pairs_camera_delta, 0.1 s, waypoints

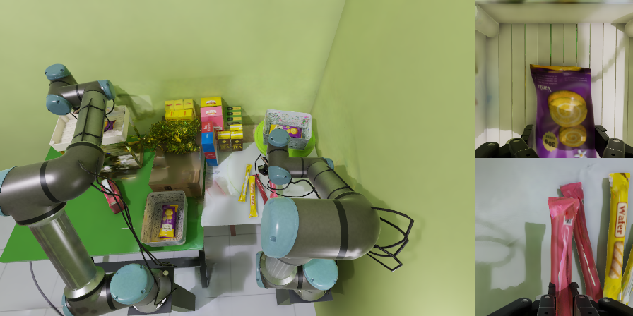R 158 82 1154, 2 51 86, -100 7 -2, 18. L -655 -145 1161, 2 56 83, 16 82 -55, 69. Camera 1098, -2 -56 -83

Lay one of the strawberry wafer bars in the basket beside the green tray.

R: position x=-1 y=-12 z=-15 rotation rx=+0.2 ry=-0.1 rz=-0.4 grip=+1 | L: position x=+0 y=+2 z=+2 rotation rx=-0.1 ry=-0.4 rz=-0.6 grip=+1
